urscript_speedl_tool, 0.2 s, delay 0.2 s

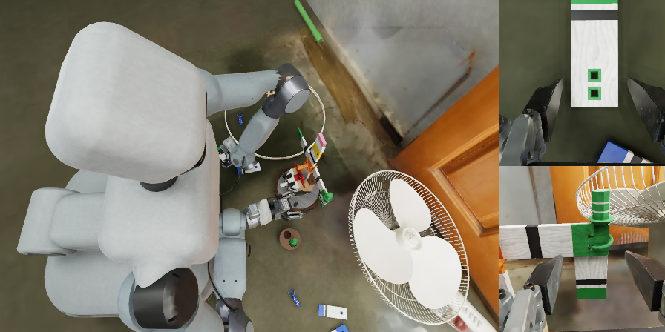R 220 979 269, 96 7 28, 28 0 -96, 57. L -103 1273 551, -27 91 32, 77 0 64, 57. Camera 1290, 0 93 38, 100 0 0

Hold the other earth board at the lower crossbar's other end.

speedl(in_tool([0.000, 0.000, 0.000, 0.00, 0.00, 0.00]), a=5) # right
rq_move(108) # right
speedl(in_tool([-0.001, 0.004, 0.001, 0.00, 0.00, 0.00]), a=5) # left
rq_move(110) # left
